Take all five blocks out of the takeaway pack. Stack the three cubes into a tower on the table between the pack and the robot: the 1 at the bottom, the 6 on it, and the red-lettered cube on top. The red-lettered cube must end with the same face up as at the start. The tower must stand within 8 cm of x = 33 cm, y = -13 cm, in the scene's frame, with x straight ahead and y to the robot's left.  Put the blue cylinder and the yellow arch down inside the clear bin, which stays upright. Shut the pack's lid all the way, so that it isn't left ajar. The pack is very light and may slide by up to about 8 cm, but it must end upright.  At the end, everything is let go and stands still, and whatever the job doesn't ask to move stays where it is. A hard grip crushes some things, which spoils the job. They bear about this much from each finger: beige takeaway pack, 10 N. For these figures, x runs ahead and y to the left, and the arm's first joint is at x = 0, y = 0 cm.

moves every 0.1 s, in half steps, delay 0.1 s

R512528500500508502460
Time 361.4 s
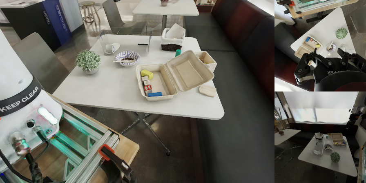C545 R475521371503600508428496569088e394430278

R525554498498516502460
R531568497498520502460
R541584496496524501460
R545592497495526503460
R549594497495528503460
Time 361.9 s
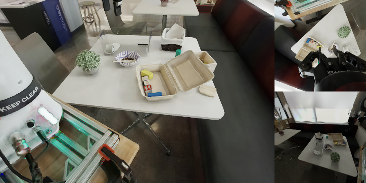C545 R478530371503600507434496575052e397427284

R551598496495530503460
R551600496496530501463
R549598495496530501473
R549598495495530503482
R549598495495530503491
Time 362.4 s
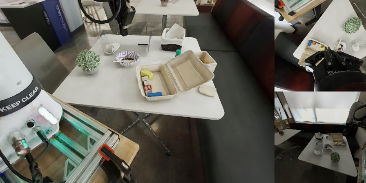C545 R485546370502600504447497585005e408421297

R551598498495530503500
R553596500497530504500
R556596503497530504500
R558596503497530504500
R558598503495532503500
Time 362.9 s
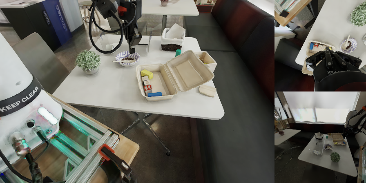C545 R492563369500600502462498592001e423420312

R558600503495534503500
R558600503495534503500
R554596502496528501500
R550588502496520499500
R542576502498516500500
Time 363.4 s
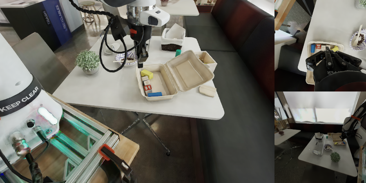C545 R499580369498600500478500598001e439425327

R536562504500512500500
R532550505500510500500
R525536506500508500500
R521528507
R519524507
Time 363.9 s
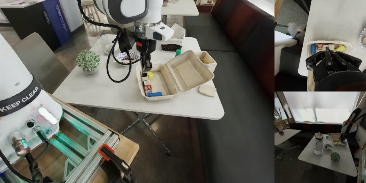C545 R503590368497600498484502599001e449430335

R517522507
R516522504
R516524504
R516524504
R514518504
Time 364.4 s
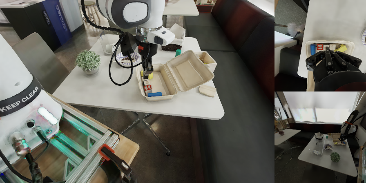C545 R505593368497600497485502599001e452433338

R511512506
R511506506
R511504506
R510502504
R510502504
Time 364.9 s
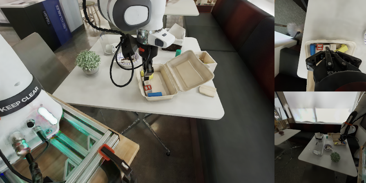C545 R505595368497600497486502599001e453434339

R508502503
R506502501
hold
hold
hold
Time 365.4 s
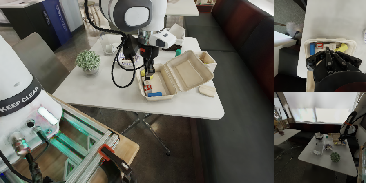C545 R506595369498600498486501599001e454434339

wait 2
R498506502500500498500
R498512502
R496518499502500498500
R494520499
R494522497502498498500
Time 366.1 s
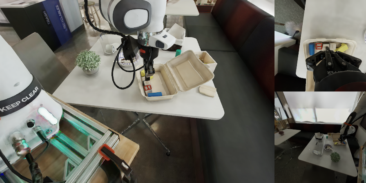C545 R506596369499600499485500599001e455435339

R495522495
R495516495
R495510495
R497504495
R495504495
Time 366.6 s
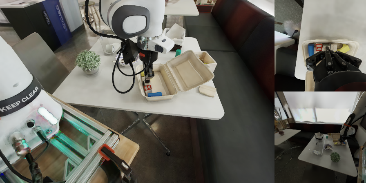C545 R506599369499600500485500599001e457437340

R495504495
R495504495
R495504495
R495504495
R495504495
R495504495
R495504495
R495504495
R495504495
R497504495
R503506496
R510510498
R519510497
R529510498
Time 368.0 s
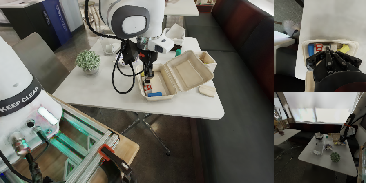C545 R507599369500600501484499599001e458437340

R535510499
R538510500
R538512500
R540512502
R542512502
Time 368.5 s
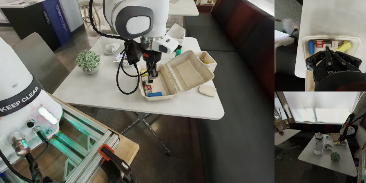C545 R511599369501600501485499599001e459438340

R544512503
R536512502
R524512500
R512494498
R505472497495500503500
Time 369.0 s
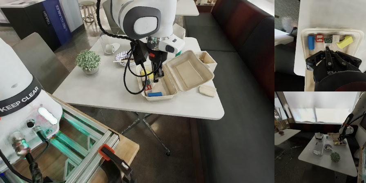C545 R517599370502600502485498599001e461439340

R507454497497500506500
R514438498499500506500
R545414507514502514500
R573394511527506522500
R599382515540508530500
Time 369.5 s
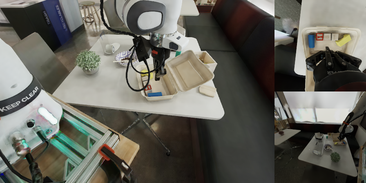C545 R519595370497600504486495599001e461438337

R613378515544508531500
R610394521542506529500
R601414530538504526500
R588436536535504524500
R587458538531502523500
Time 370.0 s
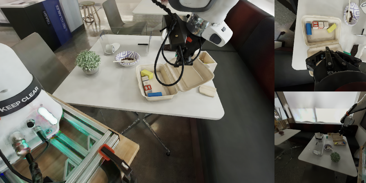C545 R538578371482594530496469595001e466437324

R593472537529502523500
R600476534527502522500
R607482531527502522500
R609484529527502520500
R605488528525502520500
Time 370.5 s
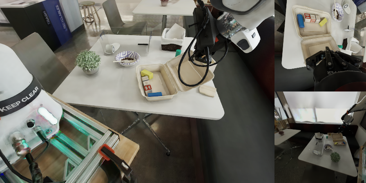C545 R553574375472584546504453588001e477447321

R581488525518500515500
R571488523516498513500
R561484522514498512500
R555480521512500512500
R550480516510500512500
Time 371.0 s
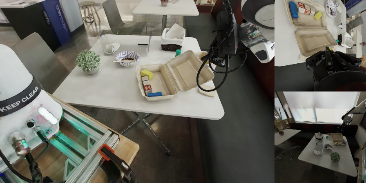C545 R567575377467576556509443582001e488461318

R543480513508500511500
R537478512506500511500
R530478513504500511500
R526476512502502510500
R521476511500502510500
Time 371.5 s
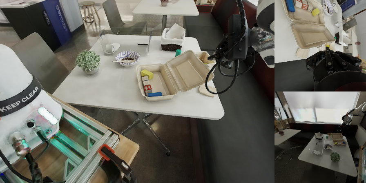C545 R573575379465571561510438578001e493470317

R519476509500500510500
R517476509500500510500
R511476506501500508500
R507476505499500508500
R501476504497500508500
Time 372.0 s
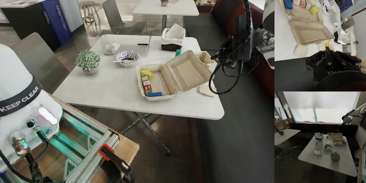C545 R577576379465569563512437576001e494475317

R499474504497498508500
R497472506497498508500
R497474504497498508500
R500480502495500505500
R498490500
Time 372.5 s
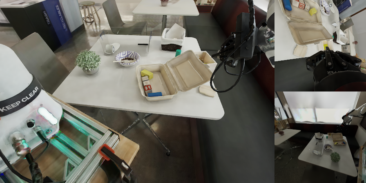C545 R577573380463568564514436576001e495476317

R496498499
R494504497
R496504497
R499502496
R499502496
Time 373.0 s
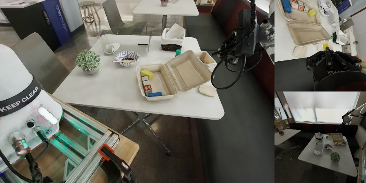C545 R577572381462568562514438577001e495476317

R501500496
hold
hold
hold
hold
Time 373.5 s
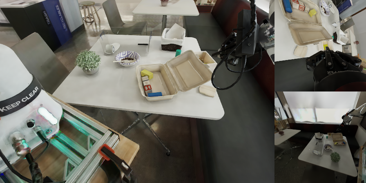C545 R577573380462569562514438577001e495476317

R496528499
R492558499500500498500
R490574498
R490594500503500494500
R490604500503498492500
R490608500504498490500
R480600501503500496500
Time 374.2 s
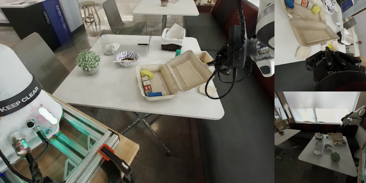C545 R575585379462569561514439578001e496481318

R470592499502500502500
R456572497500500512500
R444558493499500520500
R450532494499500520500
R458512496499502518500
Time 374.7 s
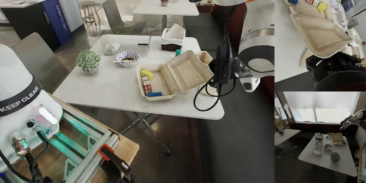C545 R567600379457567560517441579001e498488318

R470476497500502512500
R476446498501502508500
R474424498500500502500
R470408495498500498500
R460402494492496489500
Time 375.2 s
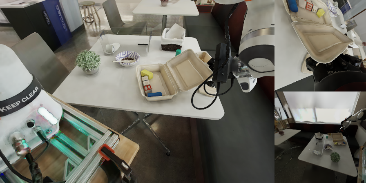C545 R564596378453565560520442579001e497485318

R451404490487494482500
R441414489482492475500
R431422487479490468500
R418432483475488466500
R408440478473488463500
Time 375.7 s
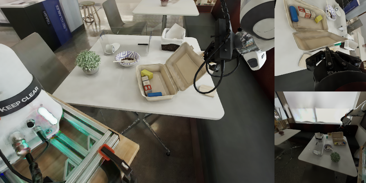C545 R561580379459575552511447584001e489465320

R405452475467486467500
R405462471464486470500
R419474473468488473500
R433484477473494476500
R448492480481496479500
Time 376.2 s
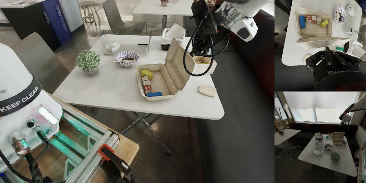C545 R550572378471590533495464593001e475445326

R459496479487498482500
R470466483491484482500
R480436485491468480500
R487404490493456479500
R485386492495448479500
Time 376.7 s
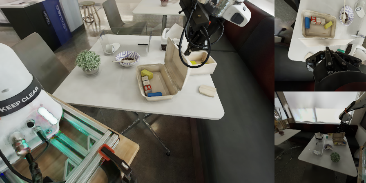C545 R546567376478595523482473595001e466438327

R455402479495446481500
R431424465495444481500
R431460465496458487500
R415488459496458487500
R408506455496454485500
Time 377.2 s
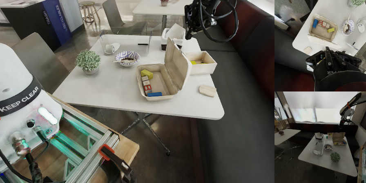C545 R542551374484598514453480586001e454430324

R423512464498462488500
R417514463497458483500
R415514461497454481500
R428510469498462484500
R425516464499460482500
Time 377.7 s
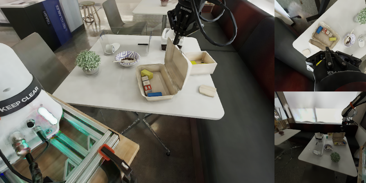C545 R529553367486599508434485573001e445425321

R421524459499456482500
R431526465499460482500
R434542466499458482540
R442556467497454479540
R454552471498460484540
